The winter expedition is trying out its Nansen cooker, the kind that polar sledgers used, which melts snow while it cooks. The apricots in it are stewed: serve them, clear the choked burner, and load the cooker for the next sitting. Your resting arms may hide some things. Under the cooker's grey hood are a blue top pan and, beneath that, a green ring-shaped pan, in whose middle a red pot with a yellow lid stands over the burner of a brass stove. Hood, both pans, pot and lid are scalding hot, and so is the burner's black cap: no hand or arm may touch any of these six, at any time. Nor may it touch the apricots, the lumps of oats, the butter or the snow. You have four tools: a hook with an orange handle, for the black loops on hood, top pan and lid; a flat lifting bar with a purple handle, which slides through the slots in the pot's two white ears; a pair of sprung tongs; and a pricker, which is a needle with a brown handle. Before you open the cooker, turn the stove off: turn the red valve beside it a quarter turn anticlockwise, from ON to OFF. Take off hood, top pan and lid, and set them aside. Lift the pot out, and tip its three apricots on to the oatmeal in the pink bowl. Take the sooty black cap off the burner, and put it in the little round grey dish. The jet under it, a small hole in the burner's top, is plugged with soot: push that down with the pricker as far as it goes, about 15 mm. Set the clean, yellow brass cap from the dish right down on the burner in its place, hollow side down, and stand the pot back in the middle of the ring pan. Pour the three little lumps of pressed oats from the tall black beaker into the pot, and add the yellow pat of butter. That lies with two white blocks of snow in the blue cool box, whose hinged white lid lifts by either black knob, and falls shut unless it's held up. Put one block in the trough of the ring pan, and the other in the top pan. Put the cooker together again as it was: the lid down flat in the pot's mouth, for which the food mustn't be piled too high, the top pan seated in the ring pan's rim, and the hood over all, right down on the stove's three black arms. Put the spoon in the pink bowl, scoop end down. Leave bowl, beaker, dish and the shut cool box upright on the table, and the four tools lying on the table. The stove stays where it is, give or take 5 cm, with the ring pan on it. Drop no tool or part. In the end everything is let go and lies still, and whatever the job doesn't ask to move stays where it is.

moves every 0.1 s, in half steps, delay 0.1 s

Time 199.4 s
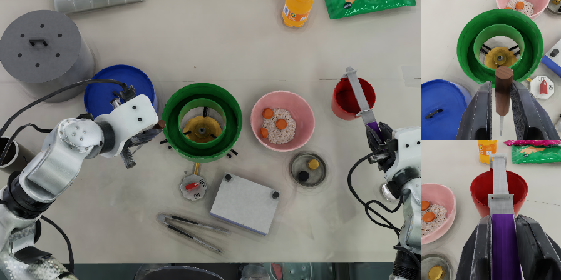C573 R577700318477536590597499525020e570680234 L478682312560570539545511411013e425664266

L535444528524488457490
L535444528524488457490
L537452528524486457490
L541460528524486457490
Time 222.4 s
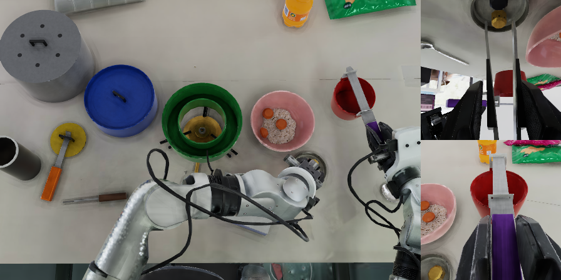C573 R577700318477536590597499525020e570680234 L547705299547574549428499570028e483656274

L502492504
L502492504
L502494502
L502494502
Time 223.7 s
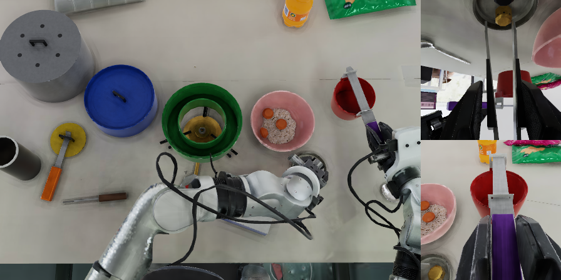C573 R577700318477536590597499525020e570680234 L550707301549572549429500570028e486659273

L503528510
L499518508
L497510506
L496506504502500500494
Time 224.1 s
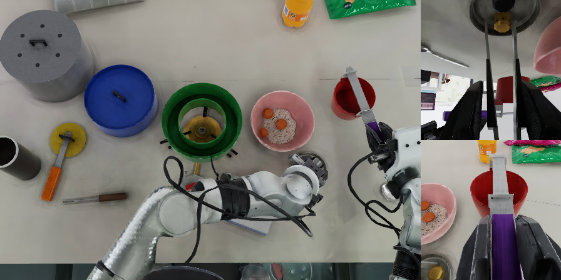C573 R577700318477536590597499525020e570680234 L551710302549572550429500570028e487661272

L496506502502500502494
L498506500
L498508498
L498506498
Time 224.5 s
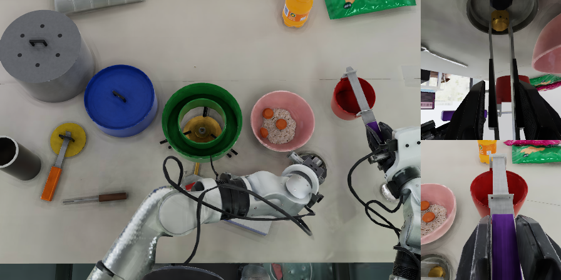C573 R577700318477536590597499525020e570680234 L551710302549571551429499570024e487661272

L498506500
L498504500
hold
L498486500
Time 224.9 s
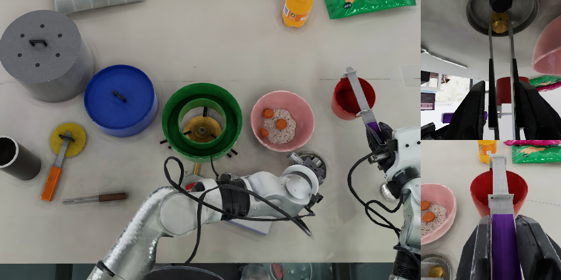C573 R577700318477536590597499525020e570680234 L550711302549571551429499570024e487661272

L498470500
L502458498
L506452495
L504468496
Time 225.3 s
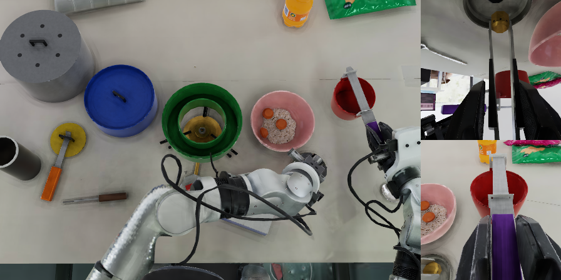C573 R577700318477536590597499525020e570680234 L550707303548572551429497571024e487659272

L502482498
L502492500
L502492500
L504490500
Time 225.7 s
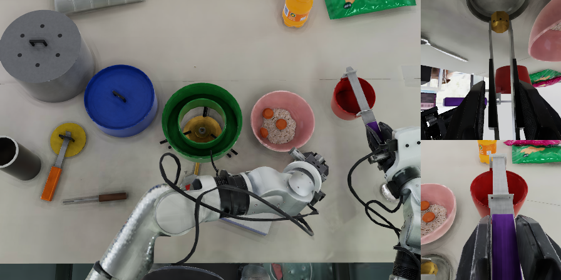C573 R577700318477536590597499525020e570680234 L550705302548572550429498571024e487657272

L504490500
L504492500
L502496502
hold
hold
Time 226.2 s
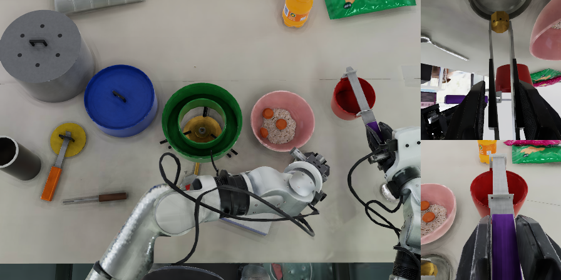C573 R577700318477536590597499525020e570680234 L550704302548572550429498571024e486656272

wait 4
L480472502498496498500
L462446506496492498500
L440424504496488498500
L429420498494486501500
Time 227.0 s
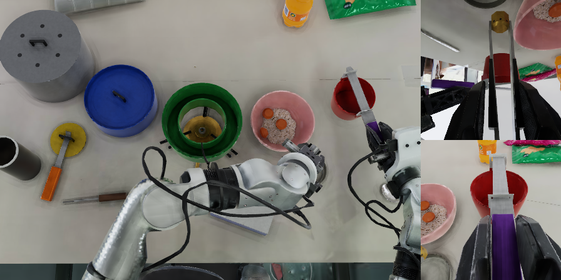C573 R577700318477536590597499525020e570680234 L545697305547571553425499566024e481652274

L414426501494480501500
L410438502494478501500
L414462505496482502500
L424478508498486502500
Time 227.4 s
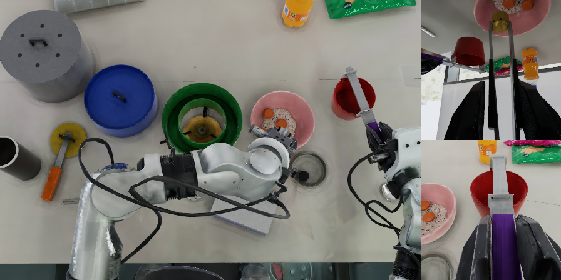C573 R577700318477536590597499525020e570680234 L529683309538572558416501555024e468644276

L429488510498488502500
L429492514498490502500
L427498516498492502500
L427504518500492502500
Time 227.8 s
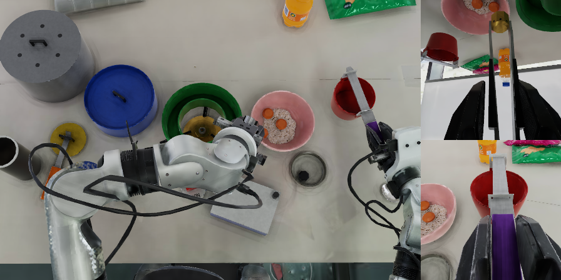C573 R577700318477536590597499525020e570680234 L515680312532572562411501546024e457641276

L455508509
L455508509500498504500
L443508514500494504500
L424510520500490504500
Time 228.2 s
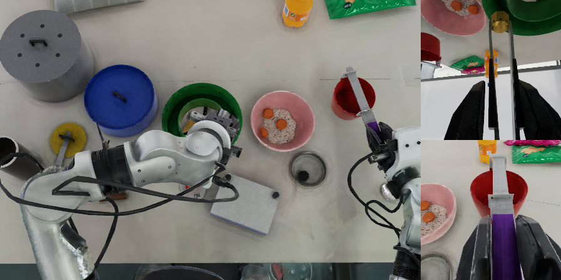C573 R577700318477536590597499525020e570680234 L504679315529572563409501541024e449642275

L443536514500494502500
L465552508500496502500
L482554504
L490534503
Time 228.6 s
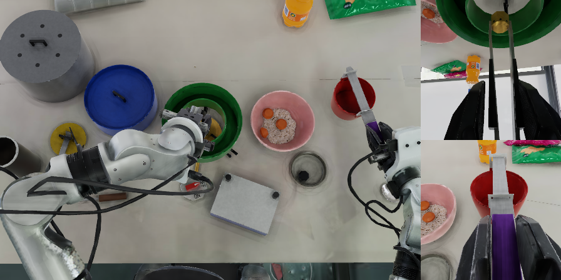C573 R577700318477536590597499525020e570680234 L494686318524573564406501535024e442645274

L496530500
L502528500
L504528498
L504522500
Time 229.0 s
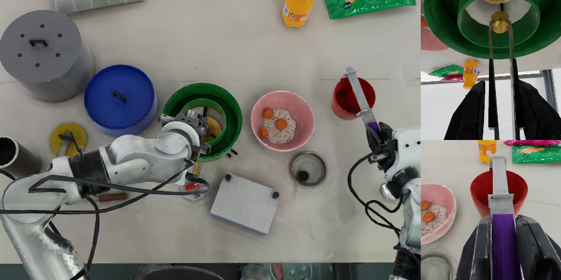C573 R577700318477536590597499525020e570680234 L493691319524573564406500534024e441647274

L504520498
L504518498
L506520497
L506520497
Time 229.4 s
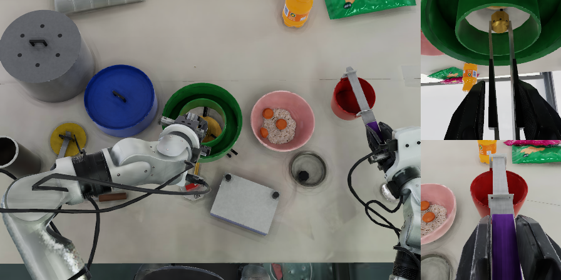C573 R577700318477536590597499525020e570680234 L493694319524573565406500534024e441649275

L506514497
L504508498
L504504496
L504504496
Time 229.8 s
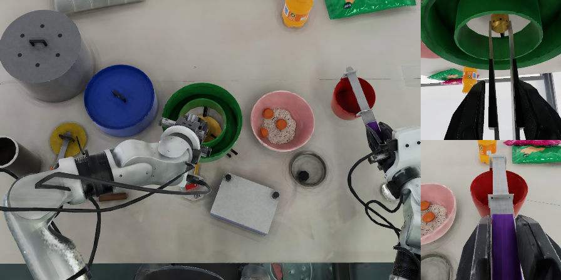C573 R577700318477536590597499525020e570680234 L493696319524573565406500534024e441650275

L504502496
L504502498
L504502498
hold
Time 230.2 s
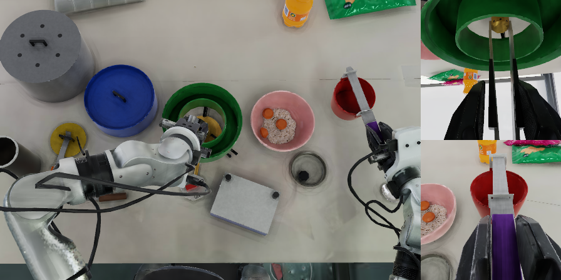C573 R577700318477536590597499525020e570680234 L493697318524573565406500535024e441650275

hold
hold
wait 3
L500510500
L500518500502500502500
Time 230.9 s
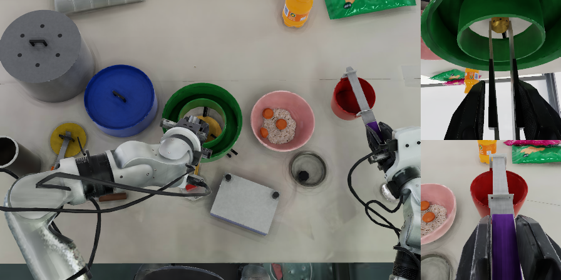C573 R577700318477536590597499525020e570680234 L493697318524572564407500536024e441650275

L500520500
L498514500
L498512502
L498514502
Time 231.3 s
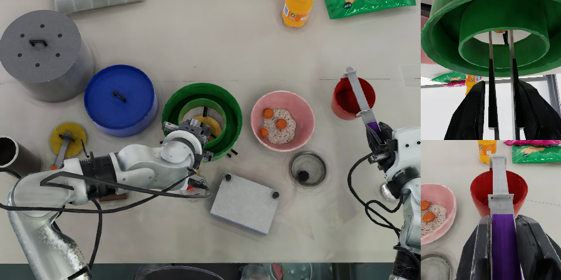C573 R577700318477536590597499525020e570680234 L494700318525572565407500536024e441652276

L498514500
L496514502
L498514500
L498510500
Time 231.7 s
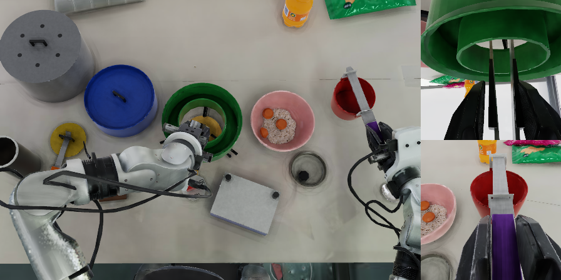C573 R577700318477536590597499525020e570680234 L494702318524572565407499536024e441653276

L498506500
L498502500500500500504
hold
hold
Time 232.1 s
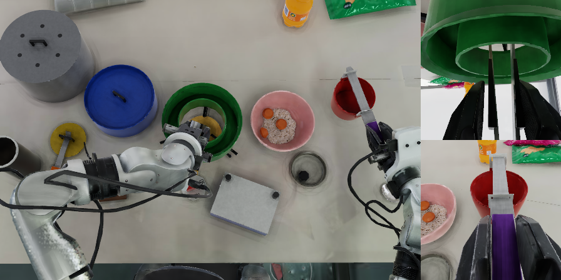C573 R577700318477536590597499525020e570680234 L494703318524572565407499536026e442654276

hold
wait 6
L500484502496498500500
L503468506492496503500
L505464513477492507500
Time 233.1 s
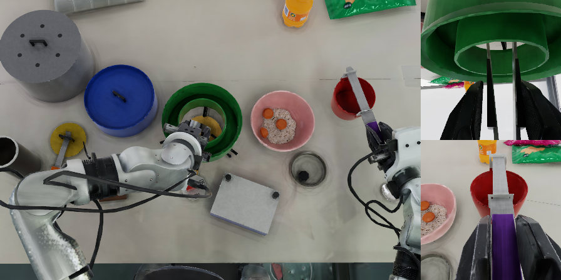C573 R577700318477536590597499525020e570680234 L493701319524572565407499536028e443653276

L508472519465490510500
L506480519461488510500
L500486518463488508500
L497490510476490505500
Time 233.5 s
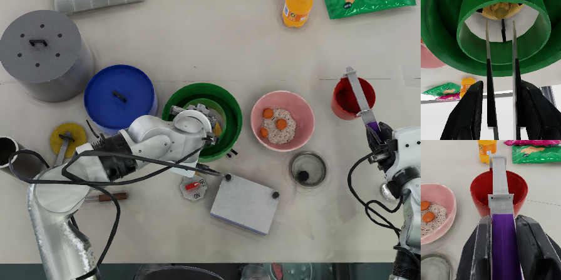C573 R577700318477536590597499525020e570680234 L495696322516584553405498532028e450648278

L494494505490494499500
L496496500
L500496500
hold
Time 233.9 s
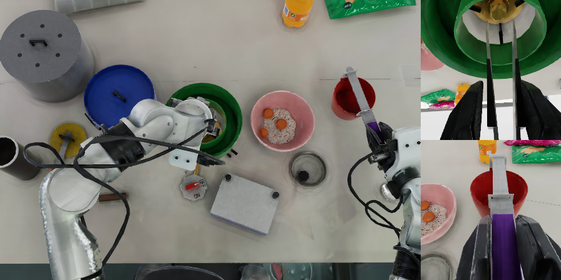C573 R577700318477536590597499525020e570680234 L495696323514587547404499529028e454647278

hold
hold
hold
hold
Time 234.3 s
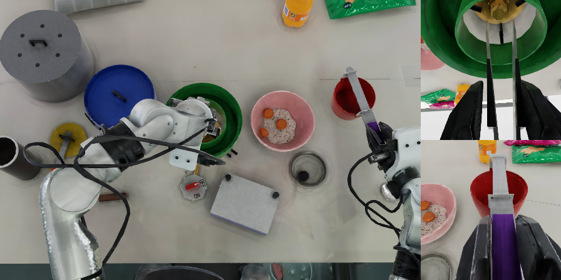C573 R577700318477536590597499525020e570680234 L495696323514587547404499529028e454647278

hold
hold
L497468486504492500500
L493436473508482499500
L498420448503474494500
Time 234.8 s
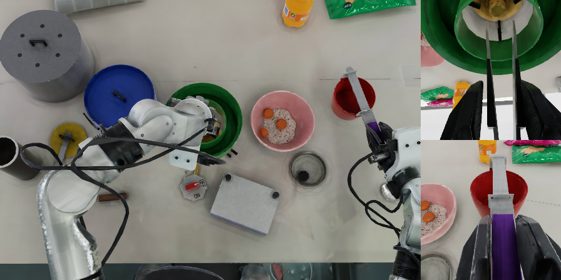C573 R577700318477536590597499525020e570680234 L494692322512586549403499525028e453645277

L504424429495472490500
L509454419480472484500
L515482416472474481500
L516504424465474478500
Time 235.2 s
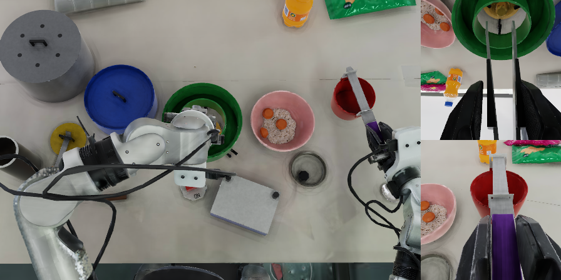C573 R577700318477536590597499525020e570680234 L495679311509587548401505509028e449638273

L515510434465476476500
L510516447465476476500
L507520455465476476500
L502526464465478476500e477508496
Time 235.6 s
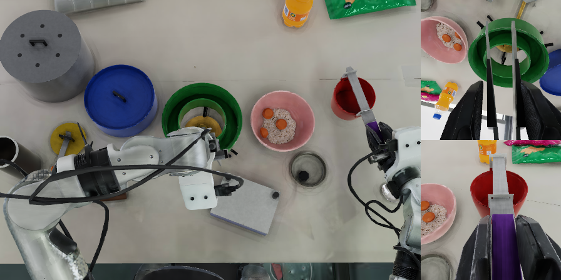C573 R577700318477536590597499525020e570680234 L496681301515594532402519491028e446638272

L501530468465478474500e475510497
L495536472463480476500
L495538474463480476500
L493538477463480476500
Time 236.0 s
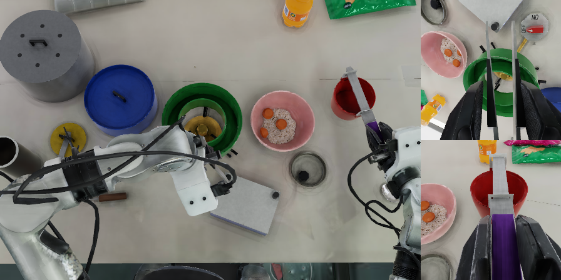C573 R577700318477536590597499525020e570680234 L496685296526595515409529472028e442641271

L492538479463480476500
L490538479463482476500
L489538477463482476500
L487536475463484478500
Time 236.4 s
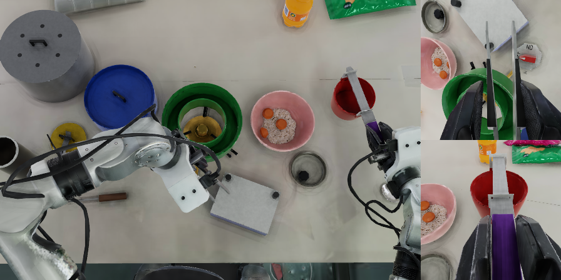C573 R577700318477536590597499525020e570680234 L494692293539592498419534453028e436646271

L487536475463484478500
L487536473463484478500
L485534475463482478500
L487534471461480478500
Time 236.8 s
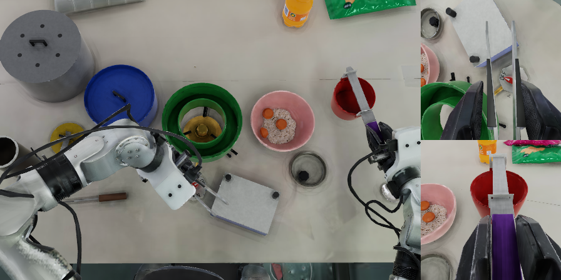C573 R577700318477536590597499525020e570680234 L490699289551585484429531436028e431652269

L487534469461480478500
L488536465461480478500
L488538463463480478500
L492542461463480478500
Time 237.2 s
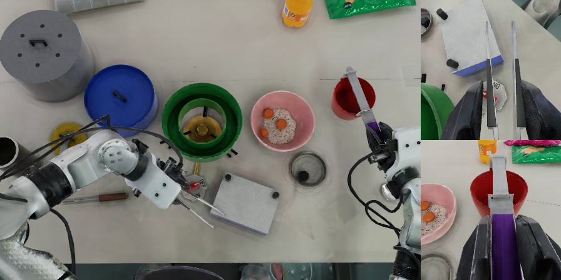C573 R577700318477536590597499525020e570680234 L487706284563573473442521421028e427658267

L494544460463480478500
L501552458463478478500
L506554459466478480500
L507536469476486484500
